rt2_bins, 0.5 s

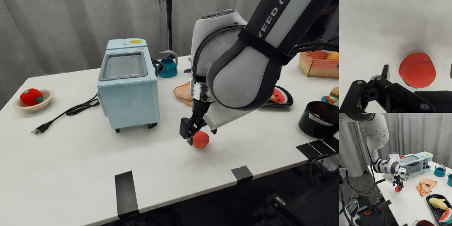R 444 153 39, -1 0 -100, -8 100 0, 88. Camera 150 376 442, 72 -29 -63, -40 -91 -4

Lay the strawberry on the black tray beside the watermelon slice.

0 128 128 124 128 127 129 116
